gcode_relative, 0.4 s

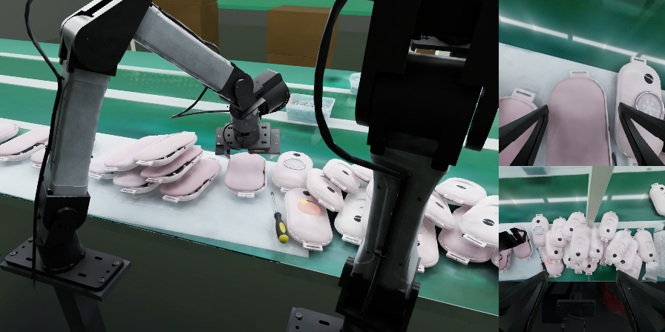R 274 -294 305, 46 1 -89, -1 -100 -2, 98. L 397 47 55, 55 12 -83, 27 -96 4, 98. Camera -333 -197 465, 82 27 -50, 32 -95 1

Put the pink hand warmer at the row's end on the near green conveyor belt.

T2 G91 G1 X-2.7 Y1.5 Z-15.5 A1.4 B1.6 C0.0 S98.2
